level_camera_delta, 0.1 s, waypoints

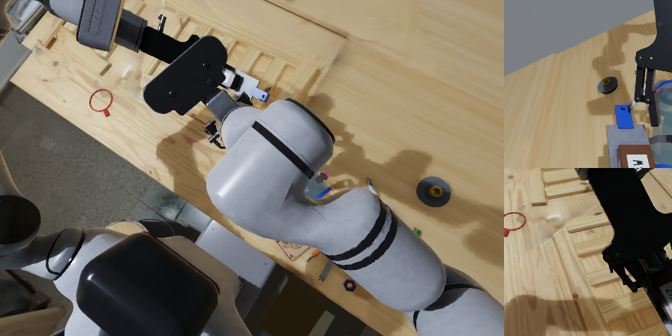R -96 444 198, -29 82 48, 77 -9 63, 63. L -119 446 286, 81 55 -20, -48 45 -75, 30. Camera 763, -10 97 20, 99 10 0

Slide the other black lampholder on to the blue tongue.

R487528481489511501501 L500500500501499501470
